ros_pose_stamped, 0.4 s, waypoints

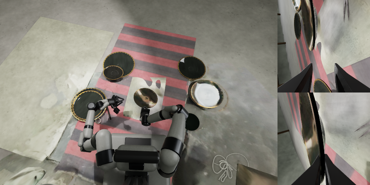R 411 -51 169, 85 -2 -52, -52 13 -85, 5. L 454 144 201, 35 -78 -52, -34 41 -85, 33. Camera -25 -8 1389, 43 1 -90, 3 -100 0
right_pose: {position: {x: 0.4112, y: -0.0508, z: 0.1694}, orientation: {x: -0.571, y: 0.660, z: -0.328, w: 0.361}}
right_gripper: {position: 0.0054}
left_pose: {position: {x: 0.4540, y: 0.1439, z: 0.2012}, orientation: {x: -0.241, y: 0.838, z: -0.485, w: 0.067}}
left_gripper: {position: 0.0328}

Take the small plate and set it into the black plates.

right_pose: {position: {x: 0.4148, y: -0.0239, z: 0.1721}, orientation: {x: -0.612, y: 0.623, z: -0.300, w: 0.385}}
right_gripper: {position: 0.0000}
left_pose: {position: {x: 0.4531, y: 0.1449, z: 0.1982}, orientation: {x: -0.245, y: 0.837, z: -0.485, w: 0.068}}
left_gripper: {position: 0.0341}
